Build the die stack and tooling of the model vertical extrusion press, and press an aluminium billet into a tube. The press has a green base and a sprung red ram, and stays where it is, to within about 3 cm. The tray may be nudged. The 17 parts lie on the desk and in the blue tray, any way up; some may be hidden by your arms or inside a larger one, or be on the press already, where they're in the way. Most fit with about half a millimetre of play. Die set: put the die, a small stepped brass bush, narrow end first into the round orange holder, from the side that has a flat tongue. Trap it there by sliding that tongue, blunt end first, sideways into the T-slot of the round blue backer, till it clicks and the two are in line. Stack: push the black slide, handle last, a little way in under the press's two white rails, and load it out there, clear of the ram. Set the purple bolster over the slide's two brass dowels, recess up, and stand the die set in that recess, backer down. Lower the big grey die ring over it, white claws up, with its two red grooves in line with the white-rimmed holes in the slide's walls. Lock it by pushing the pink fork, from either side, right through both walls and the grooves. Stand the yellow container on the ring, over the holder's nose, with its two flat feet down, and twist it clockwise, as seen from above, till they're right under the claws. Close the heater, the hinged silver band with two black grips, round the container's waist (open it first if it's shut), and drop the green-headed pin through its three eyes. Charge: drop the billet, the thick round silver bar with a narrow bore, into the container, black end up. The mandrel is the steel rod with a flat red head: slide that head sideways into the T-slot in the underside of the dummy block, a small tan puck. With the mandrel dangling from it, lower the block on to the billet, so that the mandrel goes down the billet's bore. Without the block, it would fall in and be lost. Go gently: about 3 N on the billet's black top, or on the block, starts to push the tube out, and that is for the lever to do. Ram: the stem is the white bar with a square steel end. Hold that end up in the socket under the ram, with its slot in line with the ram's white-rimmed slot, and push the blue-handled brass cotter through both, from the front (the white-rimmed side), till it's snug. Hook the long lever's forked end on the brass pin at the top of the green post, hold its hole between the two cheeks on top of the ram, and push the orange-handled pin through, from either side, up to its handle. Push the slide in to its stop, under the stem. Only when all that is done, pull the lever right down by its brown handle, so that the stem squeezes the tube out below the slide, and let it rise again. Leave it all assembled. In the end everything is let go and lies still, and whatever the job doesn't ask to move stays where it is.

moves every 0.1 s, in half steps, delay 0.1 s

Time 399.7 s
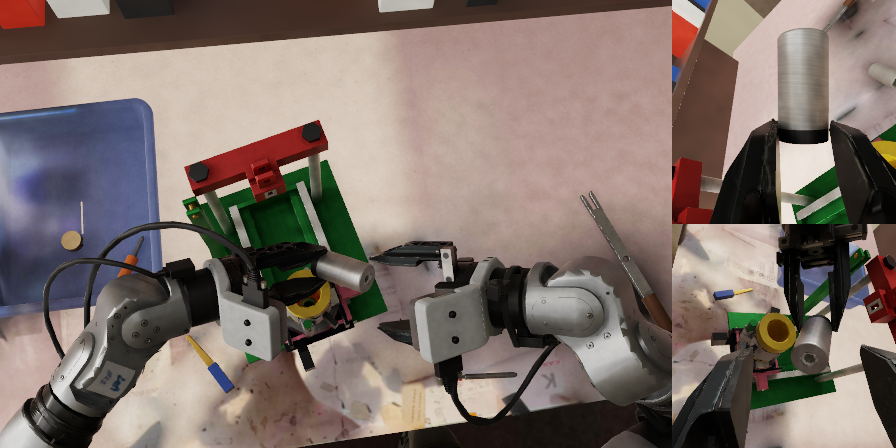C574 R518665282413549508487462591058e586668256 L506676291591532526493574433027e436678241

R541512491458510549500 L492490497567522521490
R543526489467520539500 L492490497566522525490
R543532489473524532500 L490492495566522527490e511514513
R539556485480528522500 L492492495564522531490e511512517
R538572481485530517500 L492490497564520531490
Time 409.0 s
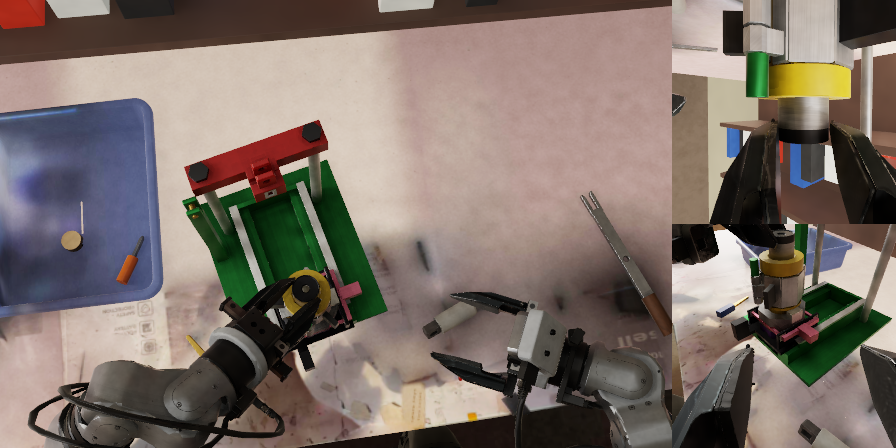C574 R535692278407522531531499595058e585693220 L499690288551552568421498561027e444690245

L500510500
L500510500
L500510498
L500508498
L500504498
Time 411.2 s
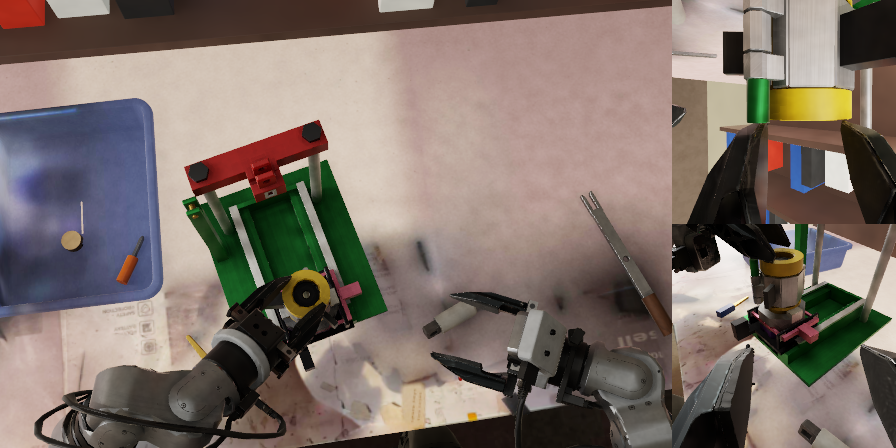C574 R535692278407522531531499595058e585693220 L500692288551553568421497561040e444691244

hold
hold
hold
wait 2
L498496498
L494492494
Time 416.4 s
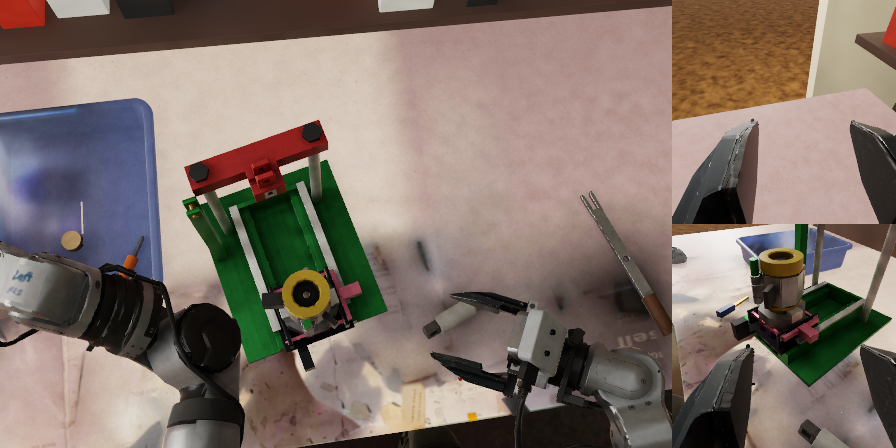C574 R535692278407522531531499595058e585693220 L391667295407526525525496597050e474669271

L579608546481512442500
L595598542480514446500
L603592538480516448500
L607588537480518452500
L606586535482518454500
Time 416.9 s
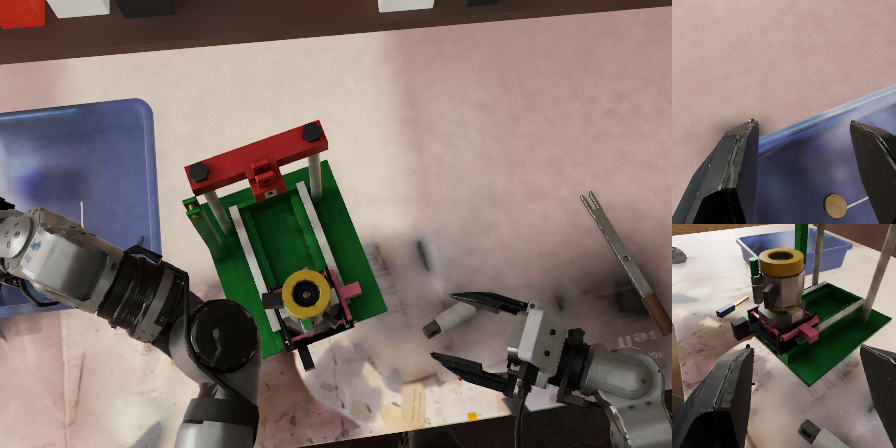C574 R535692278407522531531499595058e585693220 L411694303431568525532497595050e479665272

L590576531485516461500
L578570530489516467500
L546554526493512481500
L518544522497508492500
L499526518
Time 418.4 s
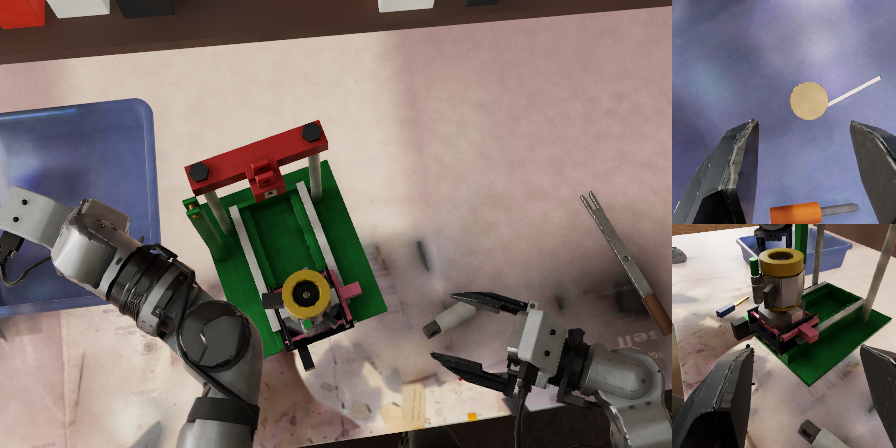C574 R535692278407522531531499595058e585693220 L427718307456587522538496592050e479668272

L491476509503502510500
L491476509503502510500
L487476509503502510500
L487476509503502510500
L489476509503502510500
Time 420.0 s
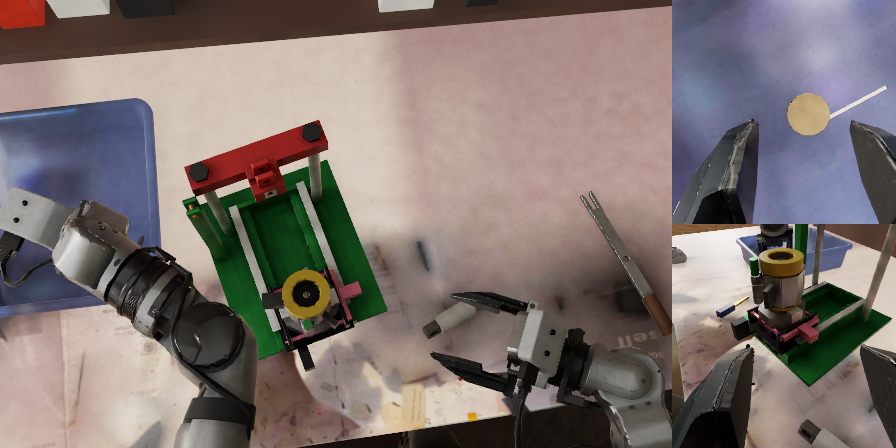C574 R535692278407522531531499595058e585693220 L425721308455586523539495592050e477670271

L485486511501502510500
L485486513501502510500
L483486511503502510500
L483486511503502510500
L485484509503502508500
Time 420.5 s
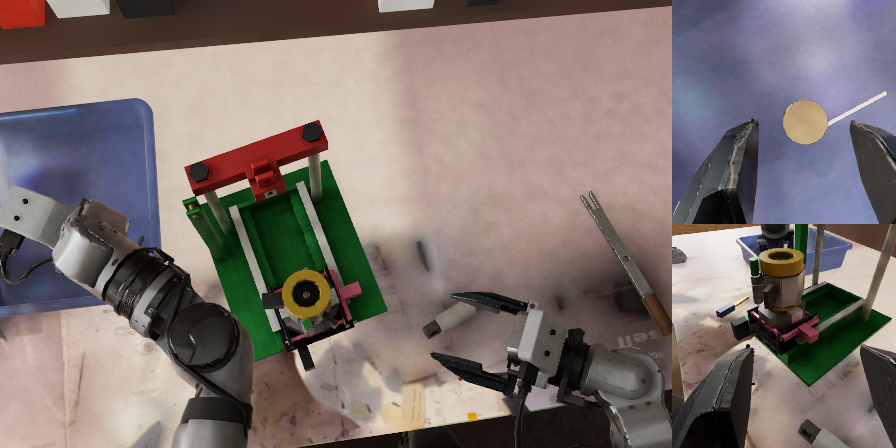C574 R535692278407522531531499595058e585693220 L424723309455586523539496592050e476671271

L487480511503502508500
L489480509501502508500
L489480509501502510500
L489480509501502510500
L487478509503502510500
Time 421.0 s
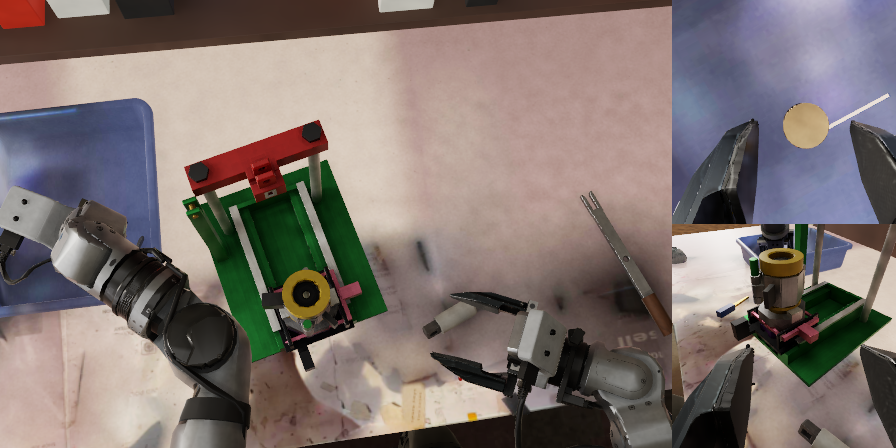C574 R535692278407522531531499595058e585693220 L424723309455586524539495592050e476671271

L491480509503502508500
L491480507501502508500
L489480507501502510500
L489480507501502510500
L489480507501502510500
L489478507501502510500
L489478507501502508500
L489476509501502510500
L489474509503502510500
L487472511503502512500
L487470511503504512500
L487470511503504512500
L487472511503504512500
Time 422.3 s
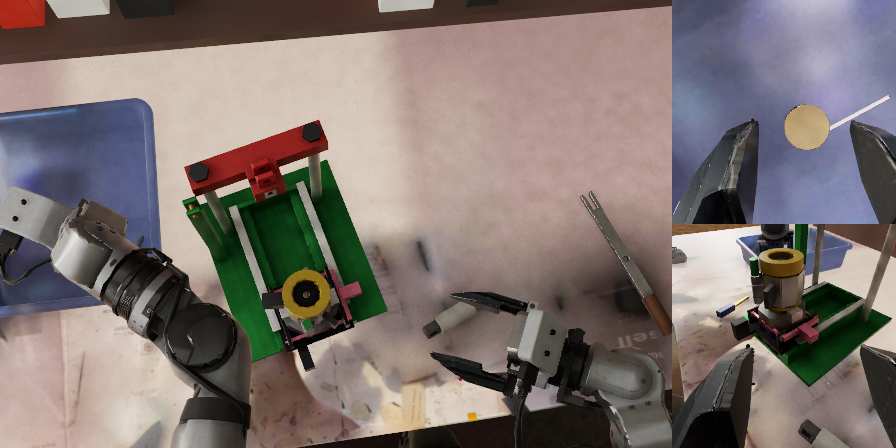C574 R535692278407522531531499595058e585693220 L424723309455586524539495592050e476671271

L489474509501502510500
L489474509501502510500
L489476509501502510500
L489476509501502510500
L489476509503502510500
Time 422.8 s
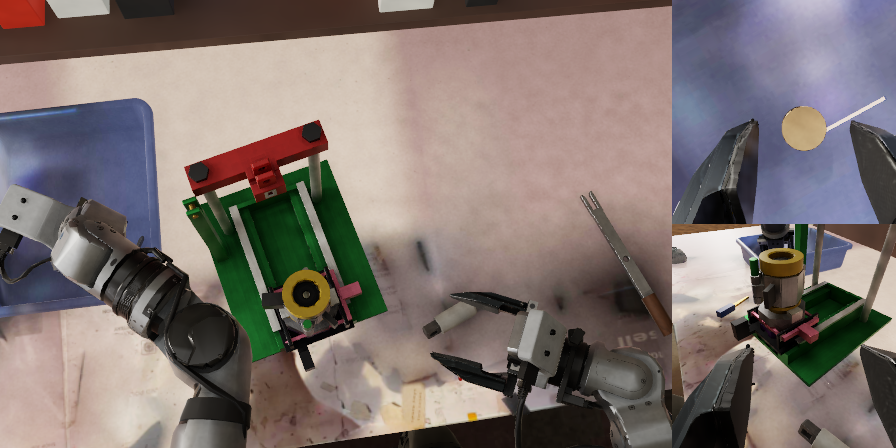C574 R535692278407522531531499595058e585693220 L424723310454586524540495592050e476671271

L489476509503502510500
L489476509503502510500
L489476509501502510500
L489476509501502510500
L489476509501502510500
L489476509503502510500
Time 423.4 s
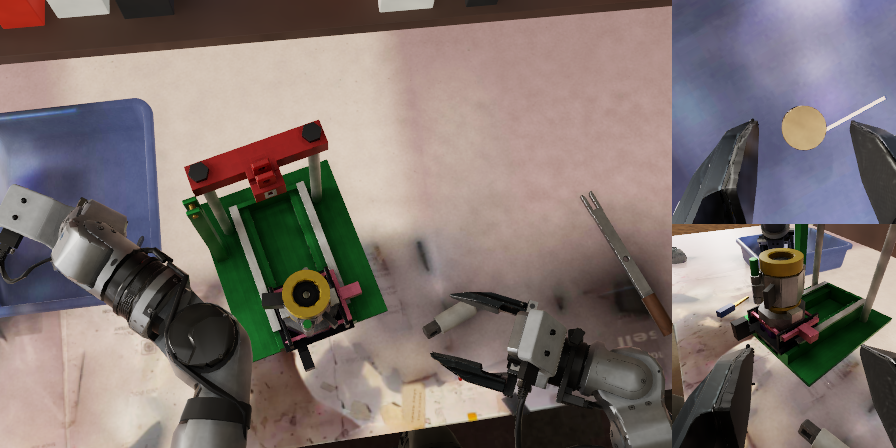C574 R535692278407522531531499595058e585693220 L424723310454586524540495592050e476671271

L487476509503502510500
L487474509503502510460
L489476509501502510460
L487476507501502510464
L487476509501502510478
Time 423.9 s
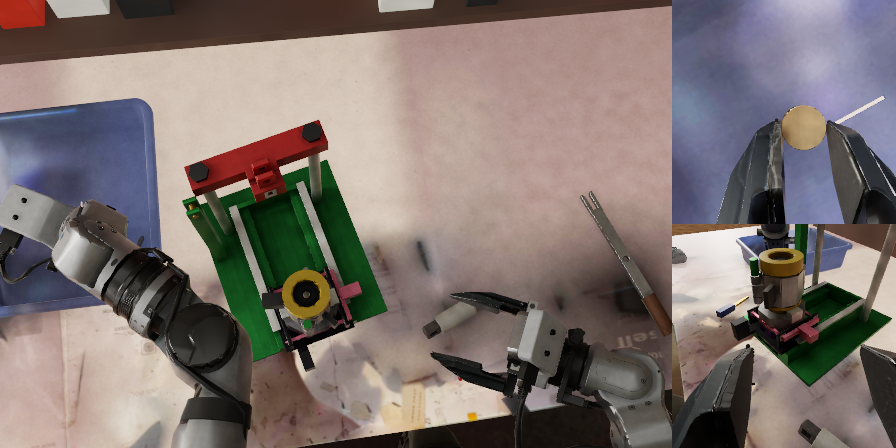C574 R535692278407522531531499595058e585693220 L424723310454586524540495592023e476671271

L487476509501502510478
L487476509501502510478
L489476509503502510490
L487476507503502510490
L487474507503502510490
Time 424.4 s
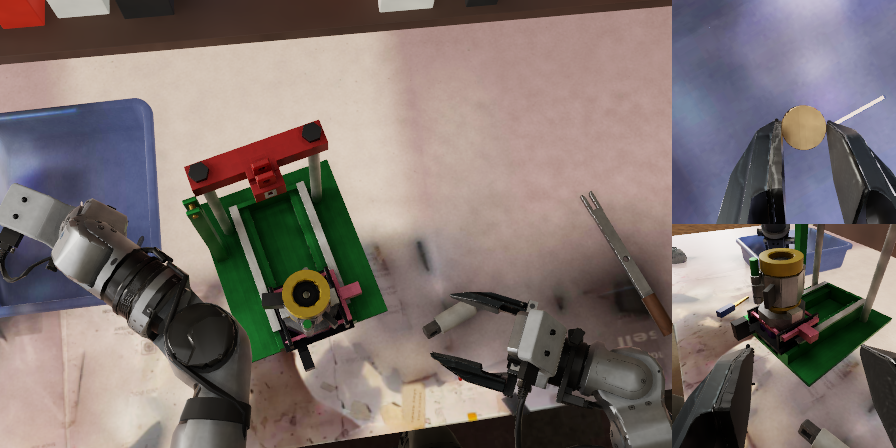C574 R535692278407522531531499595058e585693220 L424723310454586524540495592023e476671271

L489476509501502510490
L489476507501502510490
L489476509501502510490
L489476509501502510490
L489476509501502510490
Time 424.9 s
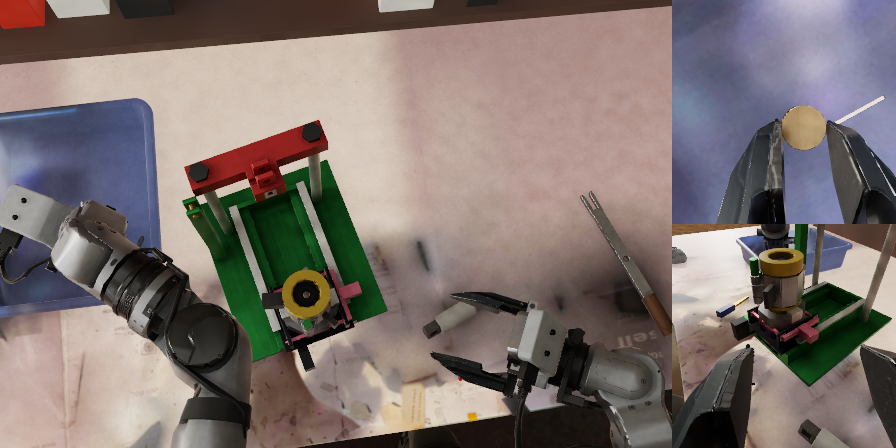C574 R535692278407522531531499595058e585693220 L424723310455586524540495592023e476671271

L487476509503502510490
L487474509503502510490
L487474509503502510490
L487476507501502510490
L487476509501502510490
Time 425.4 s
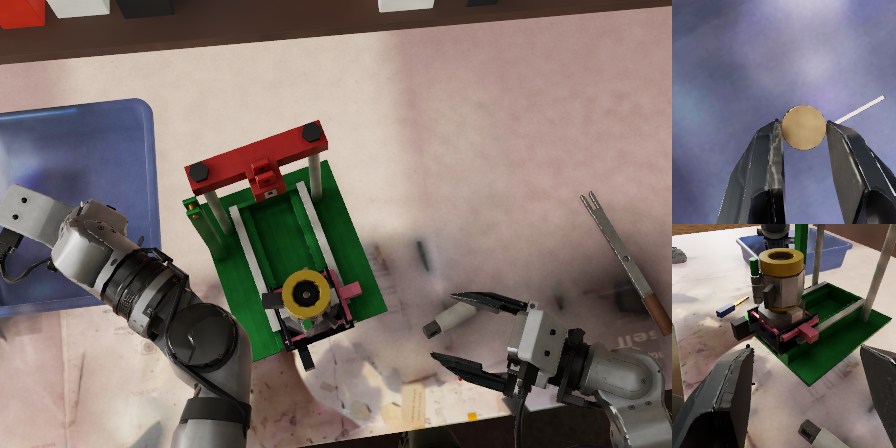C574 R535692278407522531531499595058e586692220 L424723310455586524540495592023e476670271

R508510499500496494500 L487462507501502510490
R516518497501492486500 L489448509503502510490
R531532494500486474474 L486424505503502514490
R541540491499480468474 L478406502505500516490
R555550484497474460484 L466384495510500529490
R566556477496470454500 L455370490515500537490
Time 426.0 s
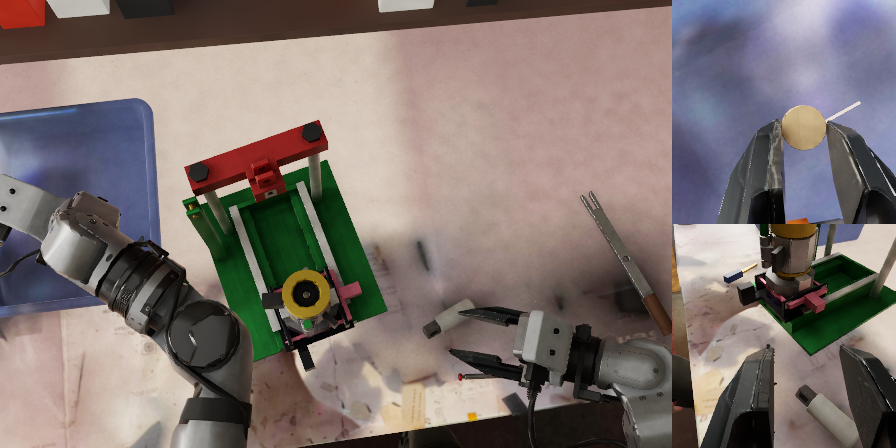C574 R541698277410539519519496598034e589688221 L423711310452584527541493591023e477667272

R572554472494470453500 L435350479522498552490
R573550470492472455500 L428336478527498558490
R562540473493476463500e522450504 L426328476531500565490
R554534476494480469500e520448504 L426326474533498567490
R530538482495486482500 L434322473533498569490
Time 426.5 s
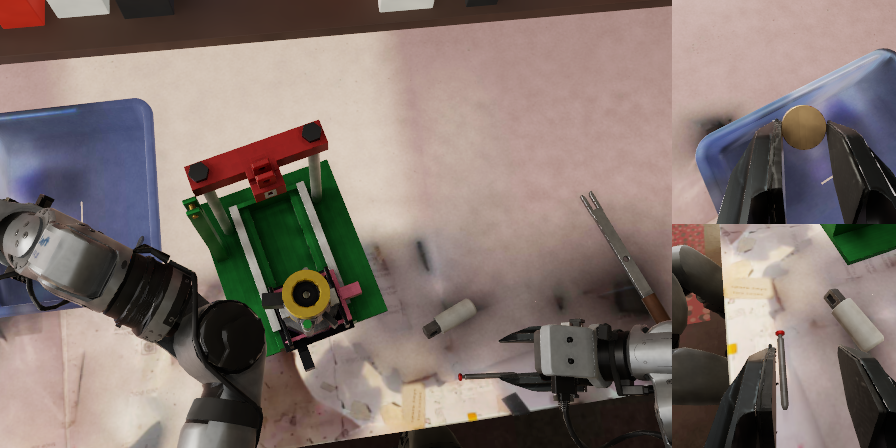C574 R555708270426567498497500600033e593680223 L409685306428557540542491590023e479666272

R507540491499490492500 L436316471534498573490
R494544496500496494500 L453312466532496575490
R490540499e501494508 L467310465532496577490
R494524502e505484508 L489308463532494577490e478514496
R498510502 L501308460530494577490e474512496
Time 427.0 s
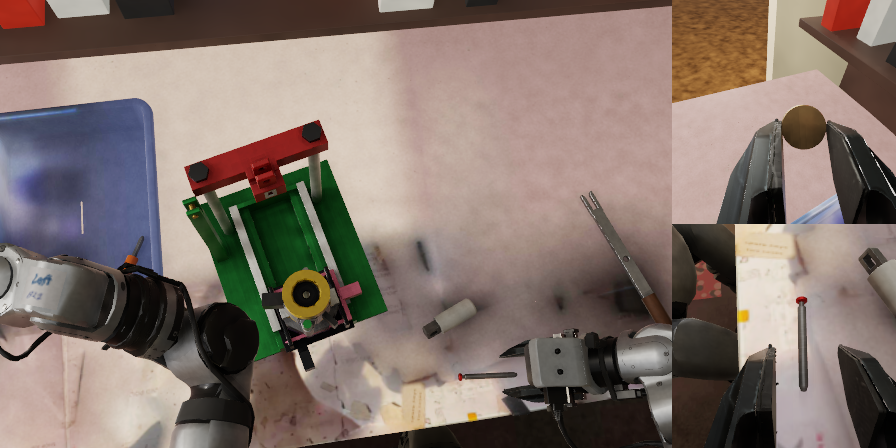C574 R555716269429570494492501600033e594678224 L397652298410510543542490590023e476669271

L529308462530494577490
L545314461528492574490
R502498504 L563322459526490574490
R502498504e506482506 L574328456524488572490
Re505480508 L588336455522486572490
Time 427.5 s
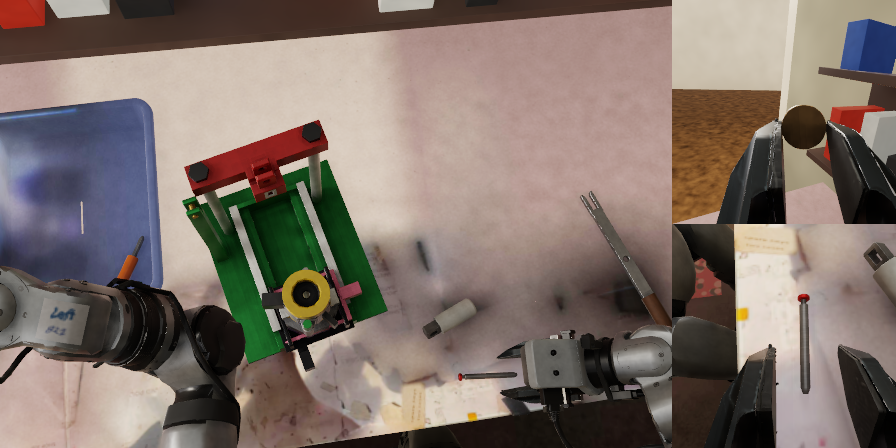C574 R555716269429570494493501600033e594676224 L402618289415460534540493591023e473670271

L598344454522486572490
L616354453522484574490
L628364454522484574490
L642380459522484576490
L650394462520486576490e472502494
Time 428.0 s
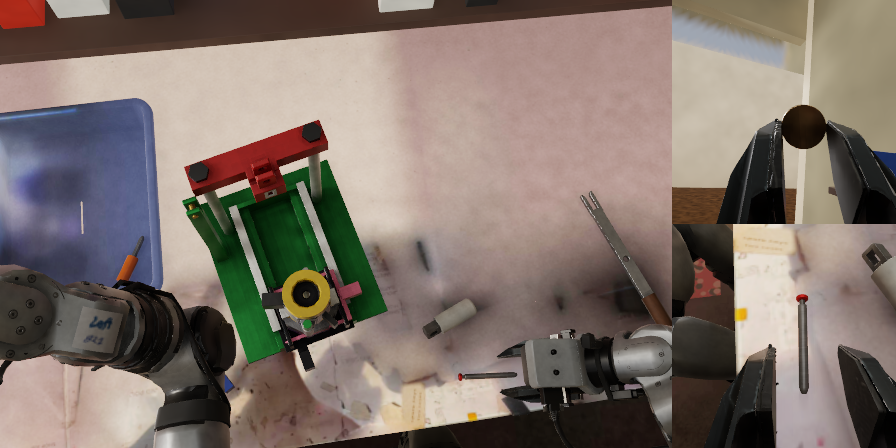C574 R555716269428570494493501600033e595674225 L422589277441421515530495595023e470670271

L661414471518486578490e471506492
L667430475516486578490
Re502488506 L676452480516488576490
Re504488506 L676466482514488573490
L678486488514488573490
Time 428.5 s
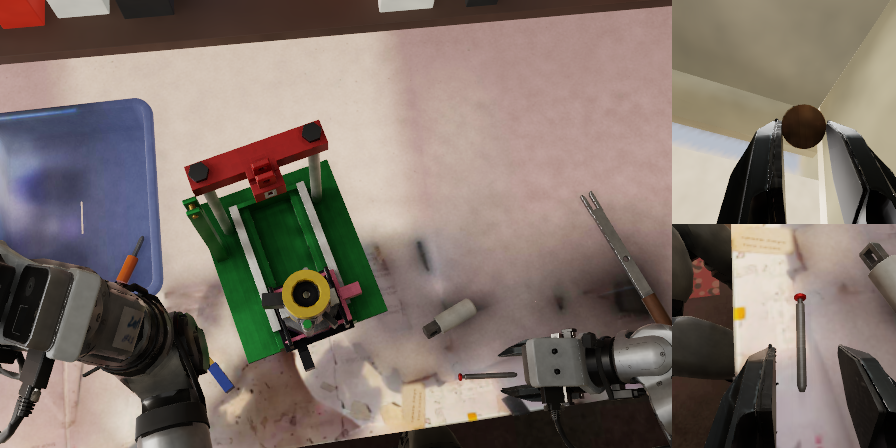C574 R555716269429570495493500600033e595673225 L454575270488401499522496597023e464670269

L676498488514484573490
L671518496512484573490
L667530499510484573490
L656546502510486573490
L648558508508486573490
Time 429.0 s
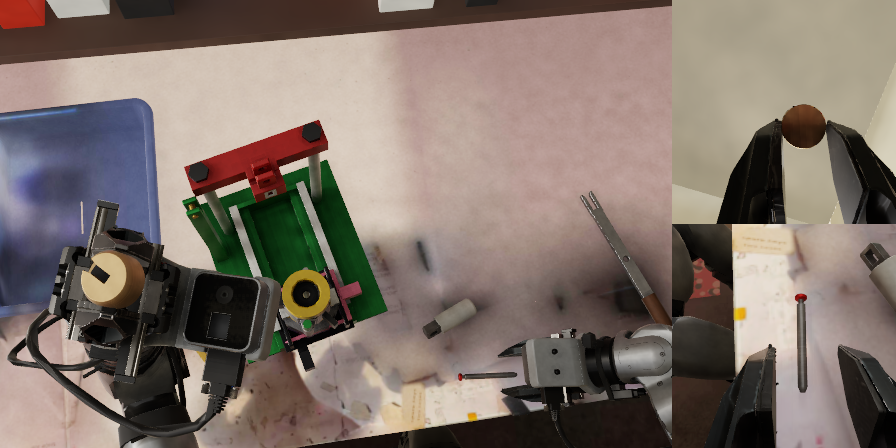C574 R555716269428570495493501600033e595672226 L490579267541409491513496599023e460668267

L638576511508486573490
L629586512506484571490
L619602520506484571490
L611612519504486571490
L597622520504486573490
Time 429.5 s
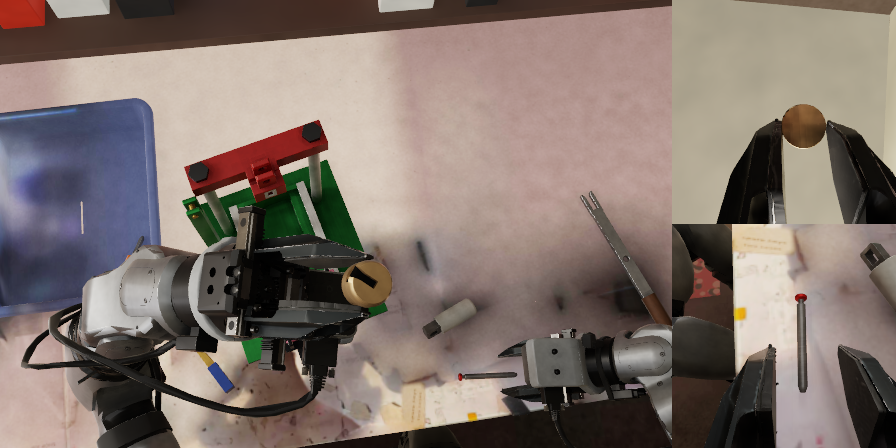C574 R555716269428570495493501600033e595672226 L517599271582443495504496600023e455665265

L587626521502488572490
L570628524500488572490
L558630523496488572490
L540634523494488572490
L526634524492490570490
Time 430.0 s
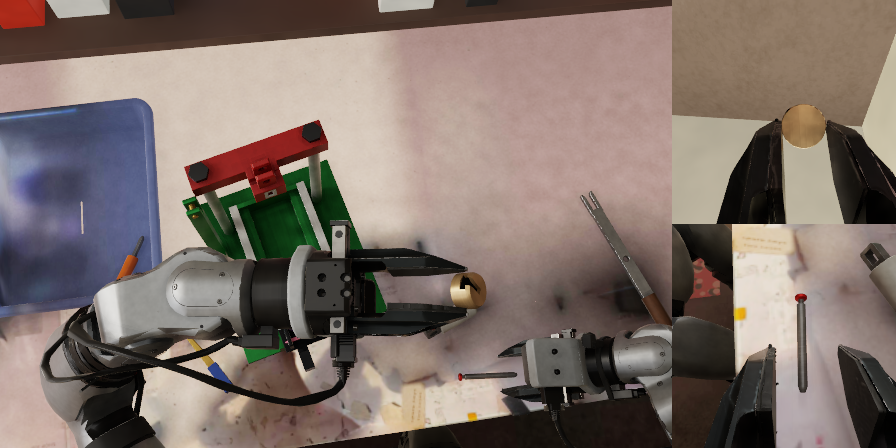C574 R555716269428570495493501600033e595672226 L532628274600493502498497600023e452661263

L510634525488490569490
L498632526484490569490
L480630528480488569490
L470628528478488569490
L460626527479488567490
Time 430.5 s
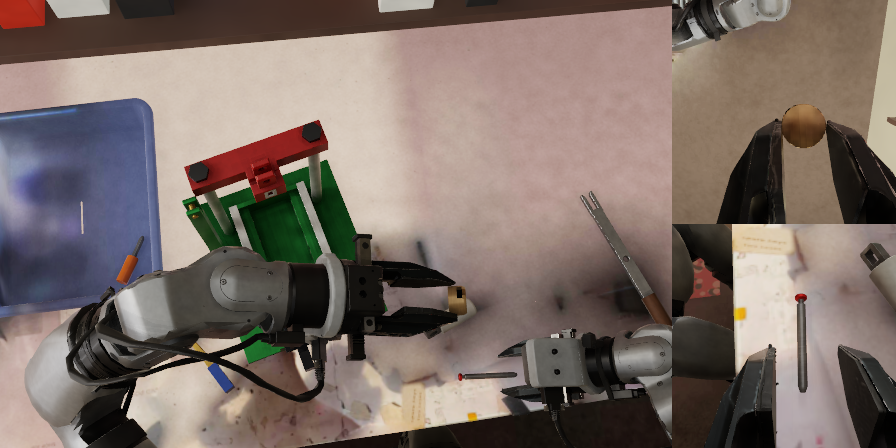C574 R555716269428570495493501600033e595672226 L530657278589545506491505600023e453656263

L458624525479490567490
Re502490504 L460614523479490559490
Re502490504 L462602521482490553490
L469580518487492543490
L475562514489494535490e518480505
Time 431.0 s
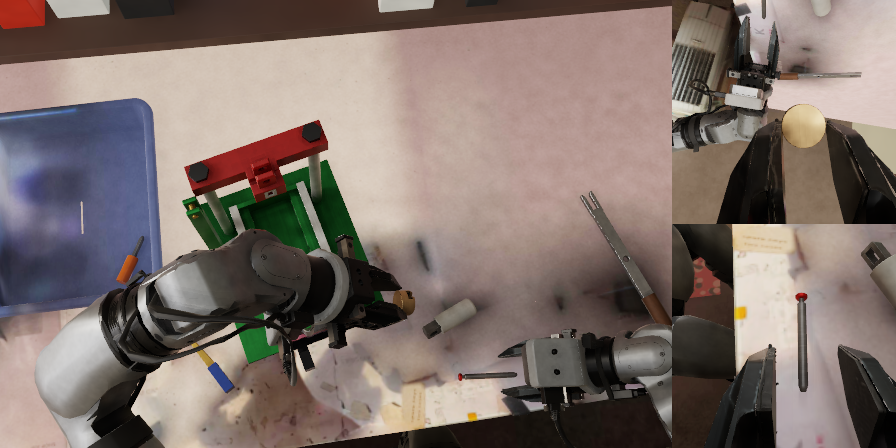C574 R555716269428570495493501600033e595671226 L521682282562578501482513597023e456653264

L483542513494496524490e512478501
L489530511495496516490
L495514508497498508490
L499500508
L504494504
